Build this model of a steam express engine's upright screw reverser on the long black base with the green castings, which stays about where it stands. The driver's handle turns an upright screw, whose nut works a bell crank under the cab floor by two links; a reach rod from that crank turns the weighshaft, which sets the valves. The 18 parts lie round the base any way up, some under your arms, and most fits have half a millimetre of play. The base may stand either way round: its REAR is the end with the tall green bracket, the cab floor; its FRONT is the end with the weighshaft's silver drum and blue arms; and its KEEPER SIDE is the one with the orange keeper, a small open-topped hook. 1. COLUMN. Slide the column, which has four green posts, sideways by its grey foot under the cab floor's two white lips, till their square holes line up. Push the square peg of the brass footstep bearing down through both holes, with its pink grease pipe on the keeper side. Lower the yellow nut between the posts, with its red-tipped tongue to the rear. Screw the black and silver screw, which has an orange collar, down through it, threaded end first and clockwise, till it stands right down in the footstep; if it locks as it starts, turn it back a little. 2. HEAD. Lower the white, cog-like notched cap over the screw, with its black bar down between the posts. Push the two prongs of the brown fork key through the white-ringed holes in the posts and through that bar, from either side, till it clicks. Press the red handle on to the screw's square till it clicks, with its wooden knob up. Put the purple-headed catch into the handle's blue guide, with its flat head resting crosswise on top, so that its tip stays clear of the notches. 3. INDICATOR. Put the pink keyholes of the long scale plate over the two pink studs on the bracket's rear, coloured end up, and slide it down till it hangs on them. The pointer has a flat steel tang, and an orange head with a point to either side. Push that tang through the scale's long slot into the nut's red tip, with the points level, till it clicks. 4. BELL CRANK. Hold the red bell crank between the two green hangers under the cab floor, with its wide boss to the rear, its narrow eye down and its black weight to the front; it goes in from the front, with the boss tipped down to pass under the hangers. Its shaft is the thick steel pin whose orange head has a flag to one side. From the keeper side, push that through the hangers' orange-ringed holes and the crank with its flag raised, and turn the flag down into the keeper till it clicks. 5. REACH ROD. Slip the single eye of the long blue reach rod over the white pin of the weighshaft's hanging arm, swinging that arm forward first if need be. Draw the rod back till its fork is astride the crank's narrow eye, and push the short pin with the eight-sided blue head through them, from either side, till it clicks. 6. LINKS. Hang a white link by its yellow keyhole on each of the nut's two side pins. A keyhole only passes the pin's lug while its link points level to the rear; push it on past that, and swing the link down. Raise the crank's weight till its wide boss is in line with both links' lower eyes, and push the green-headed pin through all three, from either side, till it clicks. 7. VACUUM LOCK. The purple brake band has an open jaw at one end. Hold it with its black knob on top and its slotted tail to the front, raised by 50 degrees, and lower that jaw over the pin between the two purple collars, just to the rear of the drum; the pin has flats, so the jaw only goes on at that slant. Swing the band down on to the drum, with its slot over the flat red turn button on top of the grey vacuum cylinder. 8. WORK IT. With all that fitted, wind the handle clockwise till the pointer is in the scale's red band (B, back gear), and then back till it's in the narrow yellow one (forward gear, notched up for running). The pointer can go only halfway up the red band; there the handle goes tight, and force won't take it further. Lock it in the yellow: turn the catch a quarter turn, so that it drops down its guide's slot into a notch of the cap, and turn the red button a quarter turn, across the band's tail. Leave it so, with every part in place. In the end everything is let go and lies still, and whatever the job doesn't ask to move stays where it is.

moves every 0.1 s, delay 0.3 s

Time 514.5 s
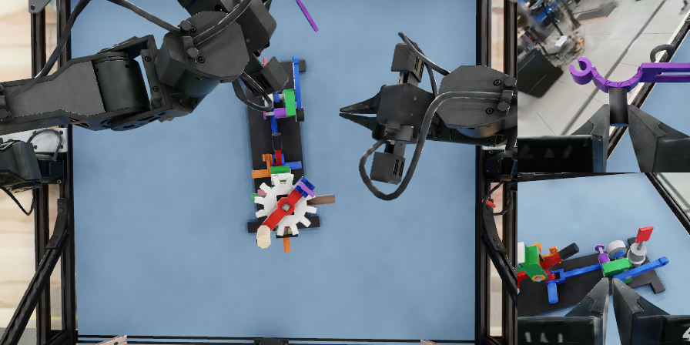C592 R526631267421559515517498599003 L496614304551541576560546435014

hold
hold
hold
hold
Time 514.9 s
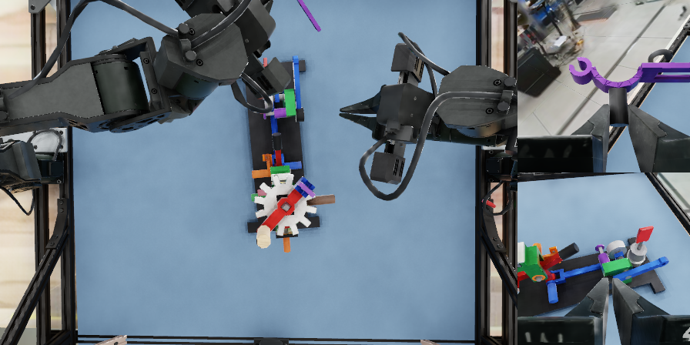C592 R526631267421559515517498599003 L497614304551541575562544434014

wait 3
L500500500498499499490
L500502498497498497490
L501502497496498495490
L502504496495497494490
L502505496494496492490
L502505494493496490490
L502507493492496490490
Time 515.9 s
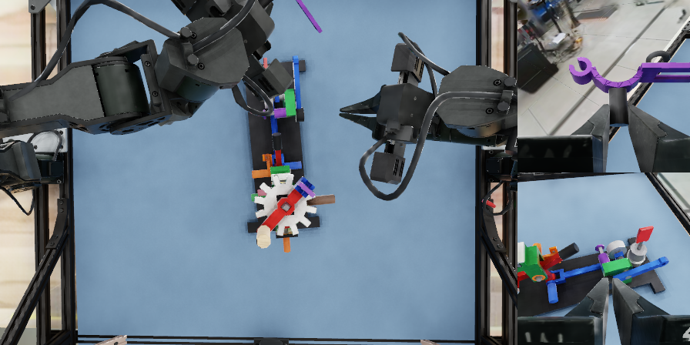C592 R526631267421559515517498599003 L497614303551541575564540434014

L502508493491495489490
L503507492490494488490
L503507492489493486490
L502508491488493485490
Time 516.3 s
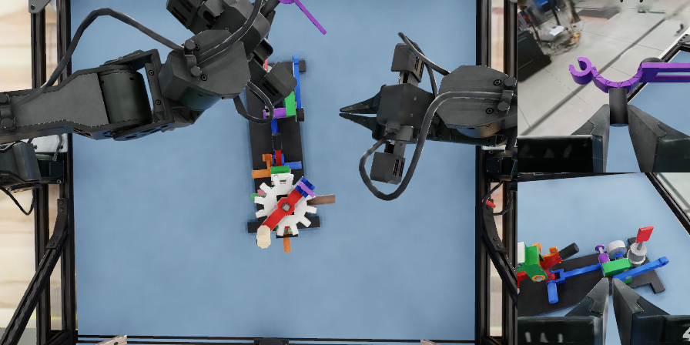C592 R526631267421559515517498599003 L498616300553542574573523435014

L502509490487493485490
L503509489486493484490
L503508488486493484490
L502510488486492484490
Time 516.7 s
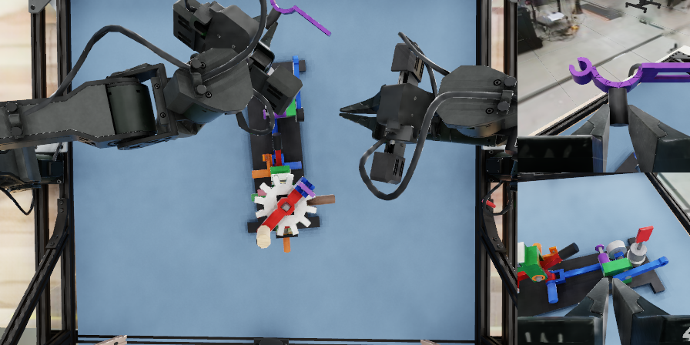C592 R526631267421559515517498599003 L499619297554542573581498441014

L502510489485491483490
L502510489484491482490
L502511488484491482490
L502510487484491482490
